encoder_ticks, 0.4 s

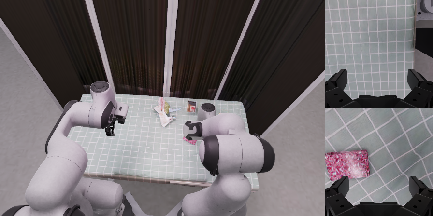R joints 6 4 -5 -149 -6 151 -7, 429 -245 88, -4 -6 -100, -50 -86 7, 85. L joints -1 -42 -1 -154 -1 113 45, 331 238 315, 2 0 -100, -100 3 -2, 85. Camera -143 -30 1227, 56 3 -83, 10 -99 3
2120,2096,1994,352,1975,3764,1963,85,2038,1575,2035,301,2039,3332,2563,85

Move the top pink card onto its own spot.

2122,2146,1991,369,1945,3794,1934,85,2038,1575,2035,301,2039,3332,2563,85
